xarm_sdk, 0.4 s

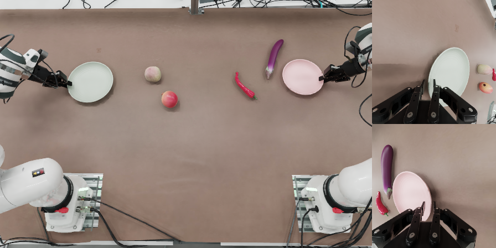R 520 -621 36, 8 44 -90, -18 -88 -44, 28. L 507 623 32, 8 -50 -86, 13 -85 51, 27. Camera -44 29 1042, 32 1 -95, 0 -100 -1
right.set_servo_cartesian([520.0, -620.7, 36.1, -153.6, 0.4, -11.2])
right.set_gripper_position(264)
left.set_servo_cartesian([506.9, 622.8, 32.0, 149.6, -0.1, 9.0])
left.set_gripper_position(254)

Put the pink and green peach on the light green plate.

right.set_servo_cartesian([514.4, -622.4, 80.5, -154.2, 0.1, -10.2])
right.set_gripper_position(489)
left.set_servo_cartesian([500.9, 639.1, 83.3, 149.6, 0.0, 9.0])
left.set_gripper_position(255)
